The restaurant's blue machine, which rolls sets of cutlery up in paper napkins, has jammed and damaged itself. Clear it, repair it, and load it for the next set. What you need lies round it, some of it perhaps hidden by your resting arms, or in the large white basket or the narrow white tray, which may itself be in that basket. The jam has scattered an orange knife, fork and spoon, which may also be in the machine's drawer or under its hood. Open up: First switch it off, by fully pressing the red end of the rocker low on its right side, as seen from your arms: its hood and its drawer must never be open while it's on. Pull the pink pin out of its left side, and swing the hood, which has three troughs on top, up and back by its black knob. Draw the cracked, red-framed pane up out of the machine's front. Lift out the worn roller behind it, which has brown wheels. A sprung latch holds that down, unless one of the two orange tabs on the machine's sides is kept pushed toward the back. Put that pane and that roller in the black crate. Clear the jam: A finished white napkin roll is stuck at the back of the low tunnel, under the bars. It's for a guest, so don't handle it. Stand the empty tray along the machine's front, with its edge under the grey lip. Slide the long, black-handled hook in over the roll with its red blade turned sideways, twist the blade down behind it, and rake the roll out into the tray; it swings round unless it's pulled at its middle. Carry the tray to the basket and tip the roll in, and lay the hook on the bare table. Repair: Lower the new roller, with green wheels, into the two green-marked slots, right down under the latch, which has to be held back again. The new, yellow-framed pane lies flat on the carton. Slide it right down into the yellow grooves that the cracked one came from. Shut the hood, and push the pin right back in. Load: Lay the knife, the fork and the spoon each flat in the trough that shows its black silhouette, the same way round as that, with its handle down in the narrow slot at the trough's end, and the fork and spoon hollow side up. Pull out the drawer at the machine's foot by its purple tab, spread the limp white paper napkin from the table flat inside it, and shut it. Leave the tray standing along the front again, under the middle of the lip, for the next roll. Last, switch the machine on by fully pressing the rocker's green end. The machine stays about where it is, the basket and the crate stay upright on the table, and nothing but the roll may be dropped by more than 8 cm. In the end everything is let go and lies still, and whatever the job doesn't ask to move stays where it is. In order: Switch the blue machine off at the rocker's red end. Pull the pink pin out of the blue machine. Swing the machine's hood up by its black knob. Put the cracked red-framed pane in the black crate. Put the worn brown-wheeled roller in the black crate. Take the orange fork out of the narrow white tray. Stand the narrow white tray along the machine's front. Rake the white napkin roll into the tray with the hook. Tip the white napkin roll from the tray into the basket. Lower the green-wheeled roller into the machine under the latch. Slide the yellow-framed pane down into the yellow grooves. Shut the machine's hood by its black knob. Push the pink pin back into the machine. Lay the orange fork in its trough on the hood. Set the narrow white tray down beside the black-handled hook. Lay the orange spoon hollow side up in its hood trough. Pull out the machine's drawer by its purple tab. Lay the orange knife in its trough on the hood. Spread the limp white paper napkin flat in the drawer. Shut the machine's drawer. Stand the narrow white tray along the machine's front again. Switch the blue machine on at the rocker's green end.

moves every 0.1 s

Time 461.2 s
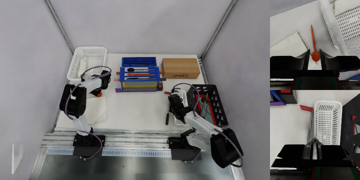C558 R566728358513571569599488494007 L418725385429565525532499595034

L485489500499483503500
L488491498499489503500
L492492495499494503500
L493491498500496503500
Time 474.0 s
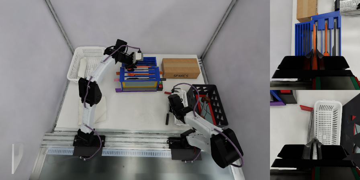C558 R566728358513571569599487494007 L502689415576562519504525403009

L507507503
L506512502
L506517501
L506519501
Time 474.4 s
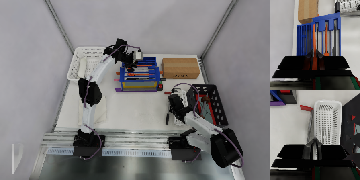C558 R566728358513571569599487494007 L502688415577561519504526404009

L505522501
L504525502
L503527503
L503525503
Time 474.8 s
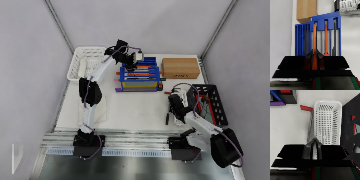C558 R566728358513571569599487494007 L502690415577562519503525403009

L504523503
L503523503
L503520503
L503515503
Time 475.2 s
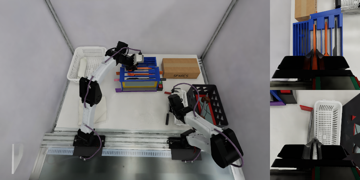C558 R566728358513571569599487494007 L503694415576562518503524403009

L503512503
L503512502
L502513501
L502512501
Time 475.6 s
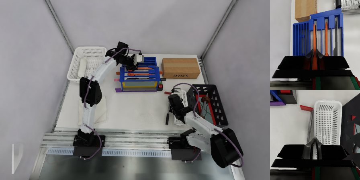C558 R566728358513571569599487494007 L503695415577562518503524403009

L501509502
L500505502
L500504502
L500504502
L500504502
L500504502
L500504502
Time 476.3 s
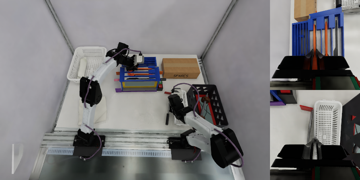C558 R566728358513571569599487494007 L503696415577562518503524403009

L500504502
L499503502
L499501501
L499501501
L499501501
L499501501
L499501501
L499501501
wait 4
R499500500500500500519 L499501501500499500514
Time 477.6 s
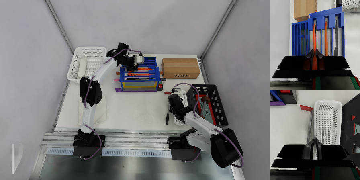C558 R566728358513571569599487494008 L504696416577562518503524403009

R499500500500500500519 L499501501500499500514
R499500500500500500517 L499501500500500500513
L499503495
L499503494497501500500
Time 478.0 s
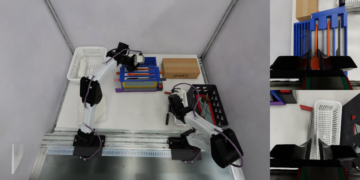C558 R566728358513571569599487494025 L504696417576561520504527404022

L500503494497501500500
L500503494497501500500
R501485501 L500503494497501500500
R501470501 L500503495497501500500
R500465502 L500503495497501500500
R502454508503500501500 L500499495497501500500
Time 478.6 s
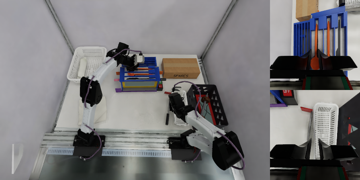C558 R566723358513571569599487494025 L504696417576561520504527404022

R508454507 L500496495497501500500
R512459505 L500494495
R517460508 L500490496
R520463510499497501500 L500487498
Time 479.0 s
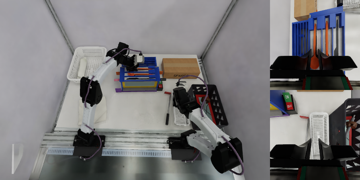C558 R571711361517570569599487489025 L503696416576563518503524403022

R524464513499496501500 L501484499
R514472511500494501500 L502483500
R512472513500492501500 L500477498
R513472514499491501500 L497470496504500498500
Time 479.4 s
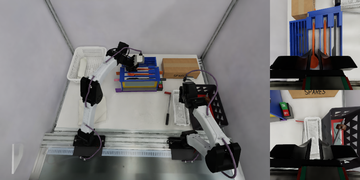C558 R579704364518571568598487488025 L503696414575565516503520402022

R520466518500493501500 L495464493504500498500
R514470516501494501500 L496464493505500497500
R502480510502492501500 L486458484505498500500
R494490504501492501500 L477453475506497503500
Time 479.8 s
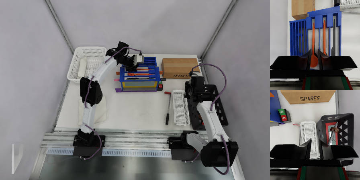C558 R586697368519571568598486487025 L502695414575565516503521402022

R493493503501493501500 L472452469505496505500
R494492504502494501500 L467457465505494506500
R494491505502495501500 L464466469507493507500
R495491505502496501500 L463473472508492507500
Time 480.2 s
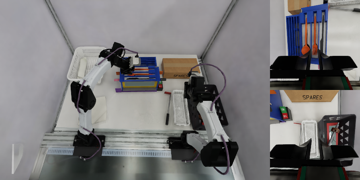C558 R584697368515572568599487492025 L493688401569570517505519402022

R497492504502498501500 L462475476510493504500
R498495503 L461475479511493501500
L461477482512493498500
L463479487515494494500
